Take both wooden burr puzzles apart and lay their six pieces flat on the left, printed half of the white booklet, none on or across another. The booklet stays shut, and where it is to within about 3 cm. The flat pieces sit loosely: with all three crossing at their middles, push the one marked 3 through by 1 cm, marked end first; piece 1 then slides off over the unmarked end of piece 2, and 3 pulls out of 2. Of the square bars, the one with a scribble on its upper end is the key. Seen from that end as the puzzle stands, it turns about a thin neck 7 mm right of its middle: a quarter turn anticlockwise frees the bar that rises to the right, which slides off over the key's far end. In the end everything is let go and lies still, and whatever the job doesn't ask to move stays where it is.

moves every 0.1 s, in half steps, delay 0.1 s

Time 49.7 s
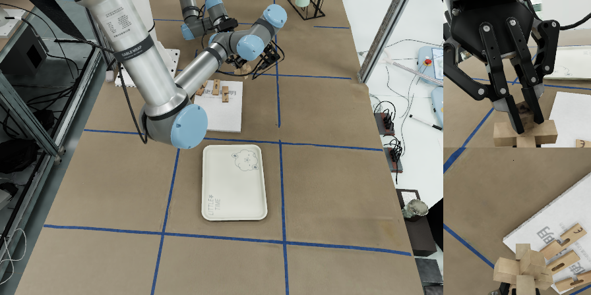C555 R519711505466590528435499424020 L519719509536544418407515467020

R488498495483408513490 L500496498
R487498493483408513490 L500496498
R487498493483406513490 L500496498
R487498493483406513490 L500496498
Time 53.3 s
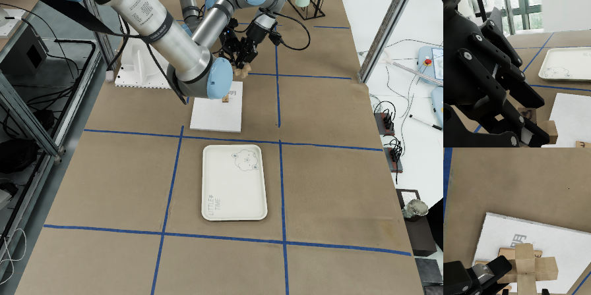C555 R517711503455585472522480404039 L519719509536543417407515467020

R504500504519584489500
R506500506521598488500
R506498504523606486500
R506496504525612486500
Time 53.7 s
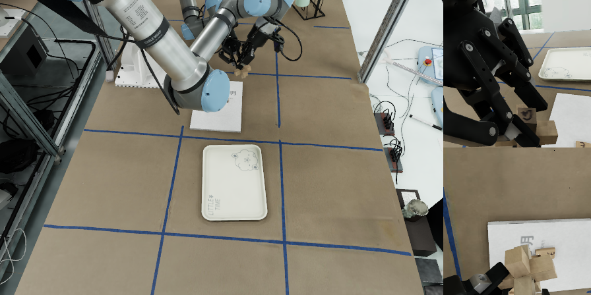C555 R518711504454589497484488402039 L519719509536543417407515467020

R506494502525614486500
R506492502525614486500
R504490500527614488500
R504490500525608488500
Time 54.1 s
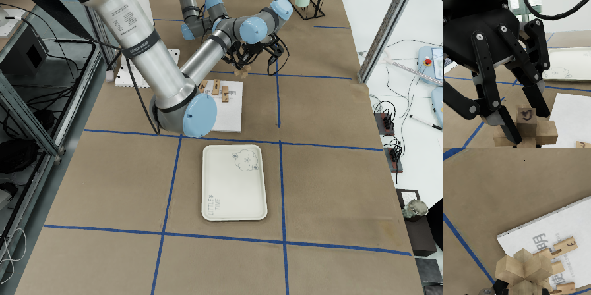C555 R519712505464591522445498416039 L519719509536543417407515467020

R504490498525604488500
R504492498523590490500
R500494498519576493500
R498496500514552495500
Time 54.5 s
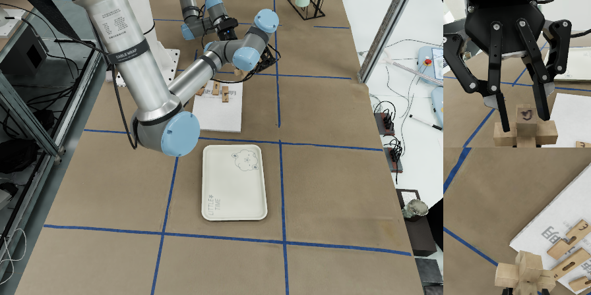C555 R520711504482589542416509446039 L519719509536543417407515467020

R498496500510534497500
R496498500506518498500
R496500500504510500500
hold
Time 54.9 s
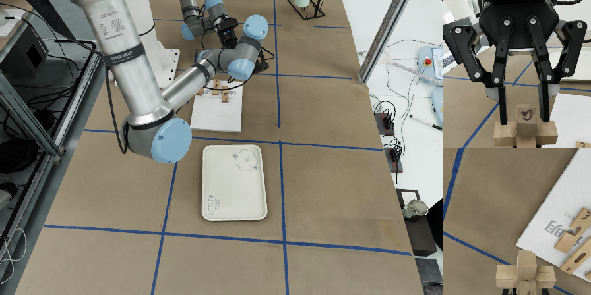C555 R521710504492587549408513463039 L519719509536543417407515467020

hold
hold
hold
hold
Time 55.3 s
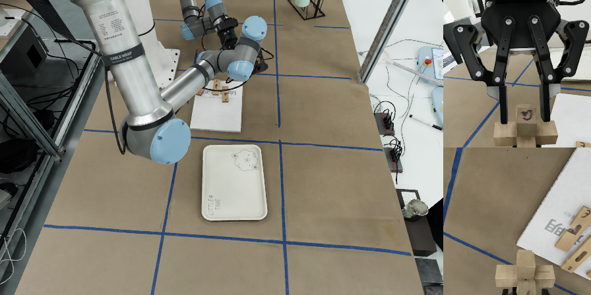C555 R520710504493587549408513464039 L519719509536543417407515467020

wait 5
R500500502
R500502502
R500504502500502500460
R500504502500502500460
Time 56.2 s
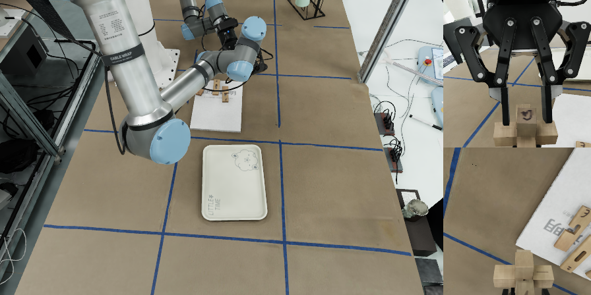C555 R520710504493587549408513464039 L519719509536543417407515467020

R500502502500502500460
hold
R500502500500500500474
R500502500500500500480
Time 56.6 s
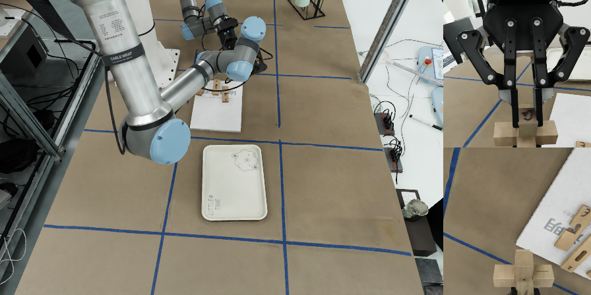C555 R520711504493587549407513464020 L519719509536543417407515467020

R500502500500500500480
R500502500498494500480
R500502500498488500490
R498502500494472504490
R498500498492456507490
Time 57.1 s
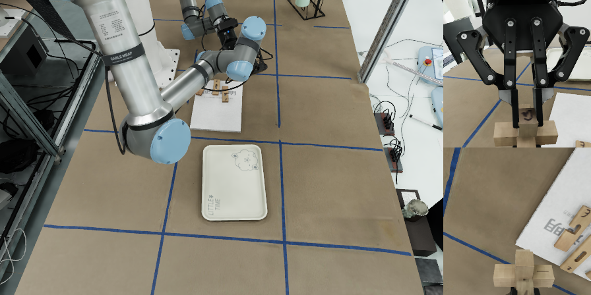C555 R520711505491587549409513461020 L519719509536544417407515467020

R496500498489438509490
R496500496487426511490
R494498496485418511490
R494498496483412513490
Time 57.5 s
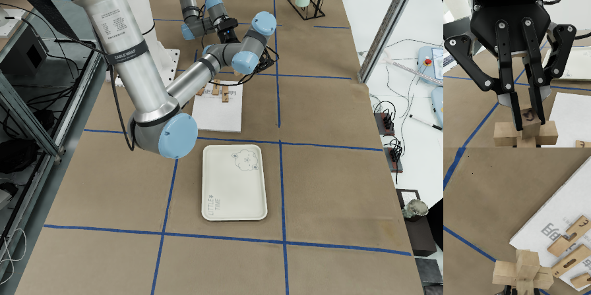C555 R519711504477589540422507438020 L519719509536544417407515467020

R494498496483410513490
R494498494483408513490
R492496495483408513490
R491496493483408513490
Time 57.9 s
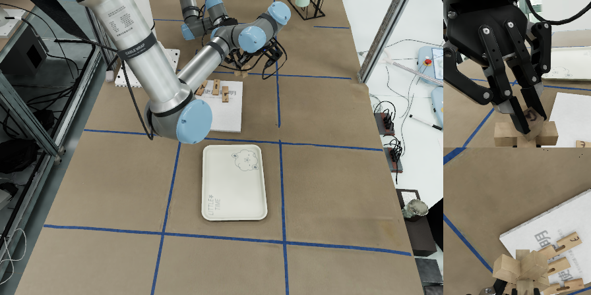C555 R519711504463590523446500416020 L519719509536543417407515467020

R491496493483408513490
R491496493483410513490
R493496492483420513490
R493496492485430511490
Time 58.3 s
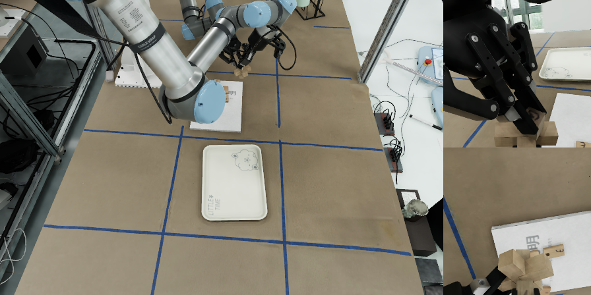C555 R518711503453588498486490401020 L519719509536543417407515467020

R496496494489450509490
R496496496492466507490
R498498498496482504490
R498498500498490502490
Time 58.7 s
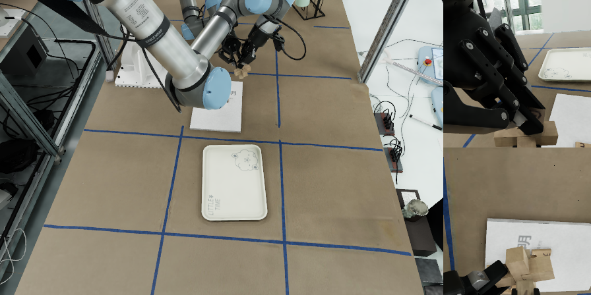C555 R518711503452586484507486401020 L519718509536543417407515467020

L500504502
L500504502
L500504502
L500504502
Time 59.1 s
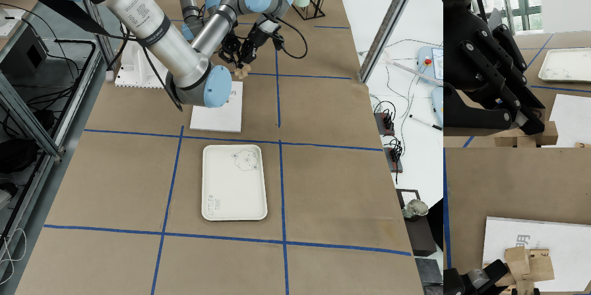C555 R518711503452586483509486401020 L519718509536543417407515467020

L500504502
L500504502
R500500500498494502490 L500504502
R500500500498490502490 L500504502
R500500496496474504490 L500504502
R500500494494462506490 L500504502
R500500494494458506490 L500504502
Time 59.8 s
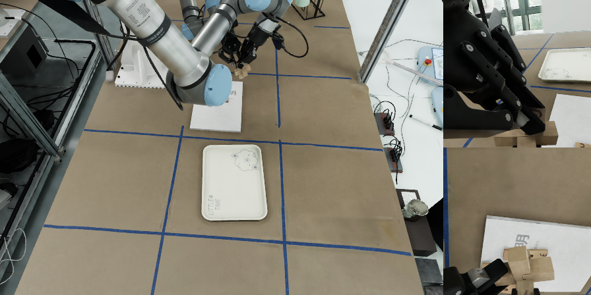C555 R518711502452586480514485402020 L519718509536543417407515467020

R499500492492458507490 L500504502
R500500494494468504490 L500504502
R500500496496480504490
R500498498498488502490
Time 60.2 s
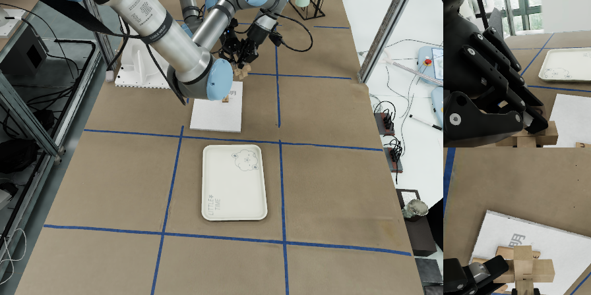C555 R518711502455584470531483407020 L519718509536543417407515467020

hold
hold
hold
R500498500502500502490
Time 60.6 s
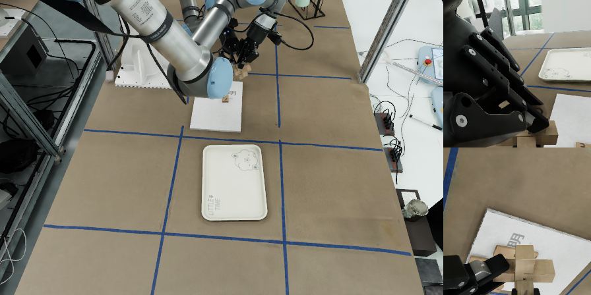C555 R517710502455584469534483407020 L519718509536543417407515467020

R500498500504500504490
R498498502
R498500502506500504490
R498500504
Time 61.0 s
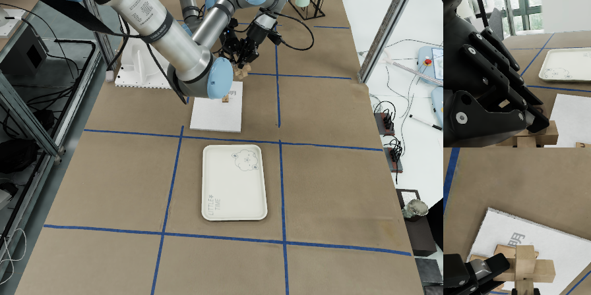C555 R517710502454584469534485407020 L519718509536543417407515467020

R498500506
R498500506
R498500506
R498498506498502498490
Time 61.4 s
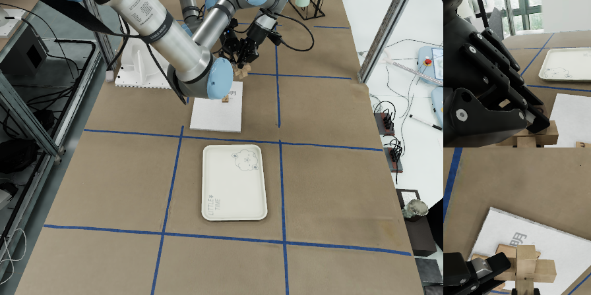C555 R517710502454584470535486407020 L519718509536543417407515467020

R498498506
R498496506494502496490
R498494506492502497490
R498494506494500498490
R498496506
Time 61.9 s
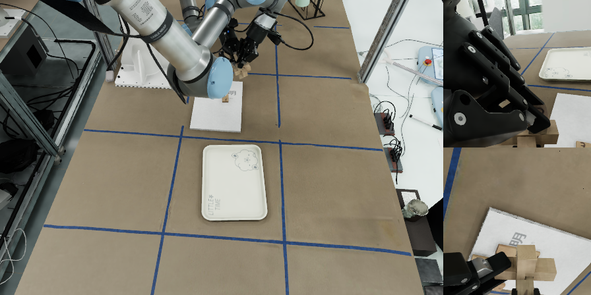C555 R517710502455584469534483407020 L519719509536543417407515467020

R498496504
R500498504
R500498504
R500498504
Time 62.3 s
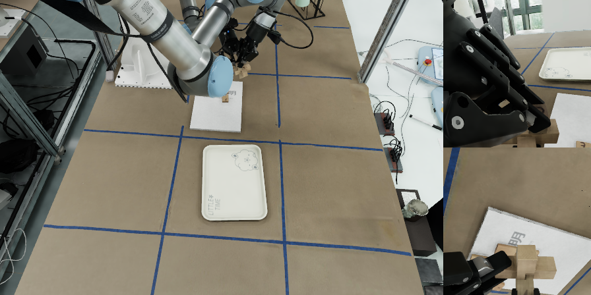C555 R517710503455583468534482408020 L519719509536543417407515467020

R500498504
R500498504
R500498504
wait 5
R498494502500502500490
R496488502
R494478502
R494472504
R494466504
R494462502
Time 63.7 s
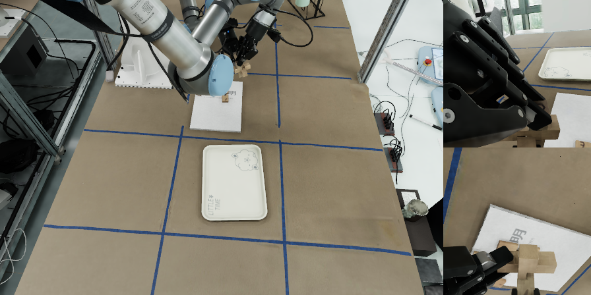C555 R516708503454583468533482407020 L519719509536543417407515467020

R490460501
R484460499
R480460496
R475460494
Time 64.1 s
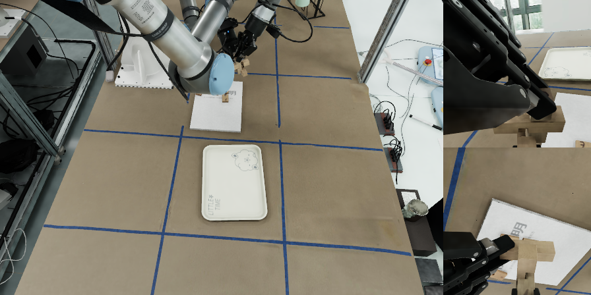C555 R515703504454583468533482407020 L519719509536543417407515467020

R477466494
R481474493
R485484493
R492492495
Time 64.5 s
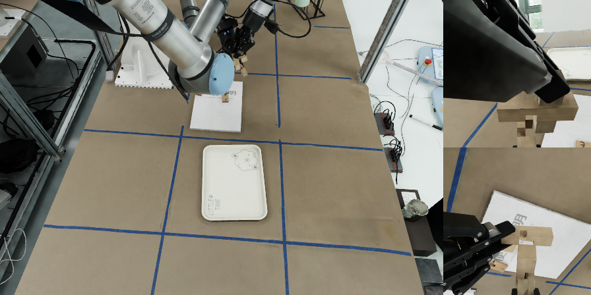C555 R512698504455583468533483407020 L519719509536543417407515467020

R496498494
R498500494
R498502494
R498502494
R498502494
R500502494
R500502496
R500502496
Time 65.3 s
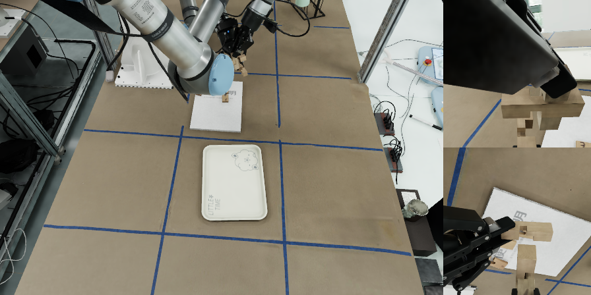C555 R511698504455583468533483407020 L519719509536543417407515467020

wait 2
R502502496500508500490 L500504500
R502502494502514498490 L500508500
R503506488504530498490 L500520500
R507506481508546495490 L500530500
R508510471512568493490 L500542500
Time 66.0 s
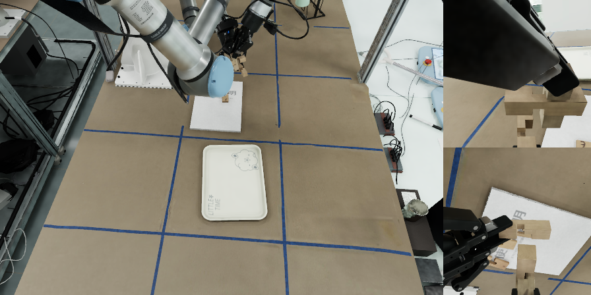C555 R511699503453583471528483405020 L519720509536543417407515467020

R509512465515586491490 L500548500
R511514459519600491490 L498548498504508504490
R511514455521610490490 L498546498511516507490
R512514451521616490490 L494542494521532514490
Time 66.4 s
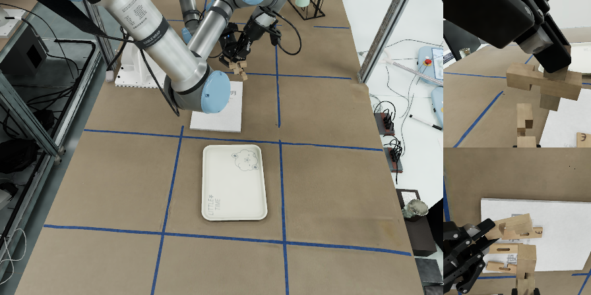C555 R512701499451587496489489401020 L519726509534544417406514469020

R512512449523618490490 L498536494530544520490
R510512449523620490490 L497540490538554525490
R510510447523620490490 L495542488540560527490
R508508447523618492490 L497550482536552525490
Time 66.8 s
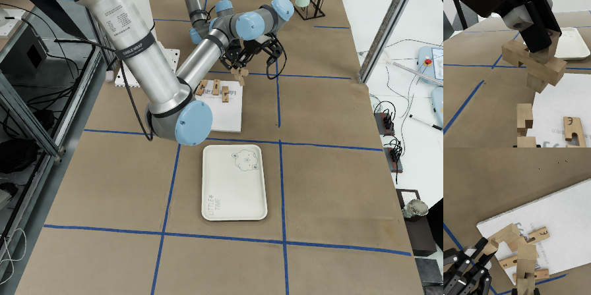C555 R514704493461588526444499417020 L518731507514557419401509489020

R510508447523620492490 L496558478530544522490
R508508449523610492490 L498556478521530514490
R509506453521602492490 L500554478513518509490
R507504461518582495490 L501540484506510504490
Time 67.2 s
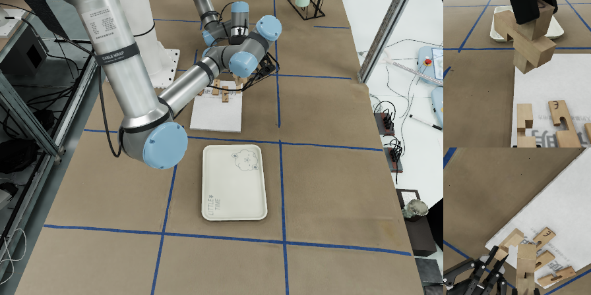C555 R515705488479587545415507447020 L517738504496567426400501507020

R504502474516562497490 L501526490504506502490
R503498484510540497490 L502516494502502500514
R501498492506522498490 L502510498500502500511
R502498496504512498490 L502506498500500500511
